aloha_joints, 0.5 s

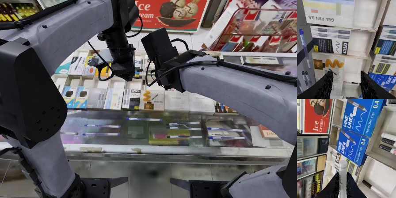R joints 34 101 67 -19 26 106, 411 -48 128, 69 -8 -72, -72 -18 -67, 11. L joints -19 117 105 -77 6 -113, 369 83 130, -3 -10 -99, 100 6 -3, 39. Camera 57 7 558, 45 1 -89, 2 -100 0
[-0.335, 2.048, 1.830, -1.337, 0.109, -1.980, 0.41, 0.588, 1.758, 1.176, -0.335, 0.454, 1.843, 0.12]

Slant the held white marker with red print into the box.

[-0.170, 1.814, 1.498, -1.184, 0.109, -1.832, 0.23, 0.543, 1.762, 1.193, -0.351, 0.413, 1.549, 0.01]
